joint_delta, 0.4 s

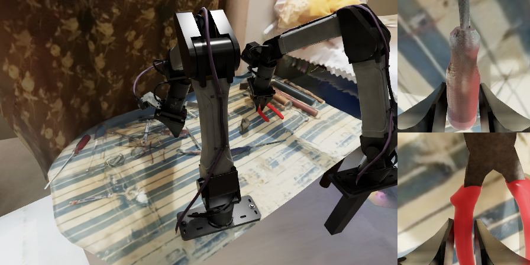R joints 23 119 89 -46 11 32, 391 -79 28, 29 -9 -95, -18 -98 4, 17. L joints 3 107 70 -47 -19 -71, 342 267 20, 8 33 -94, 96 -27 -1, 27. Camera -286 367 523, 75 -22 -63, -28 -96 0

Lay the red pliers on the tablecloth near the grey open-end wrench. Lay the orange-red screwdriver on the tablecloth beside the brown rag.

R466404495416439298483 L494470574394506518473
